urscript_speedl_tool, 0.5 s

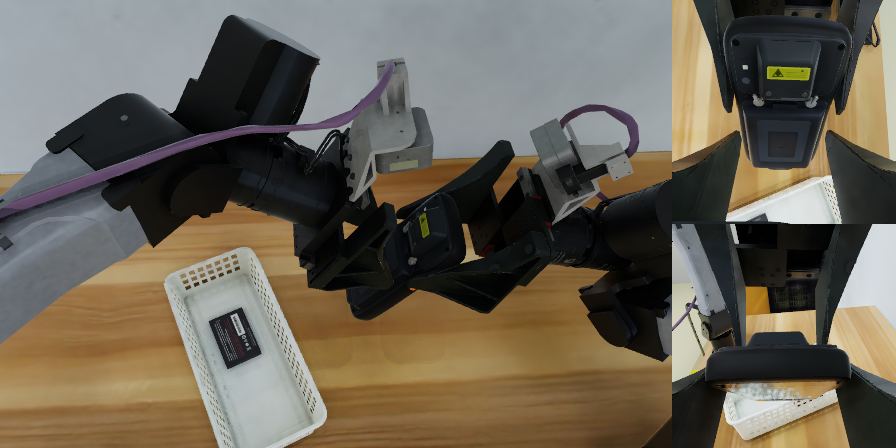R 90 433 261, -97 -23 -4, -6 8 100, 75. L 55 440 259, 85 52 1, 8 -11 -99, 64. Camera 723, 3 84 54, 100 -3 0

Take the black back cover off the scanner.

speedl(in_tool([0.001, -0.004, 0.002, 0.01, 0.01, -0.01]), a=5) # right
rq_move(156) # right
speedl(in_tool([-0.006, -0.005, 0.021, 0.00, 0.01, 0.03]), a=5) # left
rq_move(44) # left
